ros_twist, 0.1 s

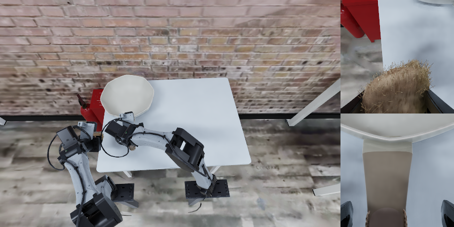R 293 136 91, 63 8 -77, 18 -98 5, 87. L 227 301 125, 61 -5 -79, -8 -100 1, 49. Camera -127 -39 950, 51 -3 -86, -4 -100 1

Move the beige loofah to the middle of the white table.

right_twist: {linear: {x: 0.000, y: 0.000, z: 0.000}, angular: {x: 0.00, y: 0.00, z: 0.00}}
right_gripper: {position: 0.088}
left_twist: {linear: {x: 0.000, y: 0.000, z: 0.000}, angular: {x: 0.00, y: 0.00, z: 0.00}}
left_gripper: {position: 0.035}
